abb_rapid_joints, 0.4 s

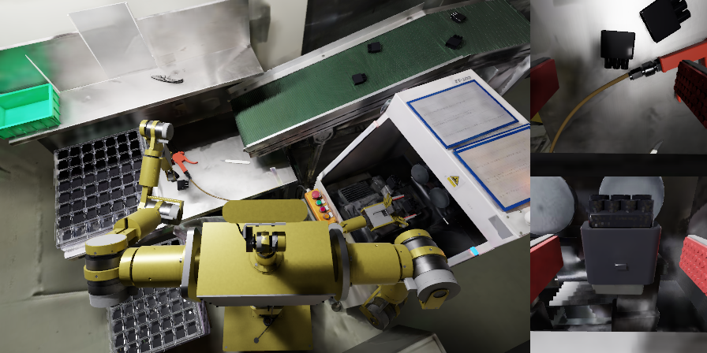R joints -114 88 -129 102 -96 -110 -79, 303 -597 226, 32 -94 -8, -95 -32 -1, 82. L joints -125 -93 100 -83 -4 117 -115, 518 432 150, 1 -1 -100, 97 23 1, 82. Camera -146 -1 1341, 47 0 -88, -1 -100 -1
T_ROB_R: MoveAbsJ [-114.1,88.4,-129.4,101.9,-96.2,-109.6,-79.3], vmax, fine, tool0;
T_ROB_R: g_MoveTo 82.0;
T_ROB_L: MoveAbsJ [-124.7,-92.5,99.6,-82.8,-4.1,116.8,-114.6], vmax, fine, tool0;
T_ROB_L: g_MoveTo 82.2;

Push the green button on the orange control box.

T_ROB_R: MoveAbsJ [-113.8,92.0,-136.7,108.9,-104.7,-114.1,-90.9], vmax, fine, tool0;
T_ROB_R: g_MoveTo 83.0;
T_ROB_L: g_MoveTo 82.6;
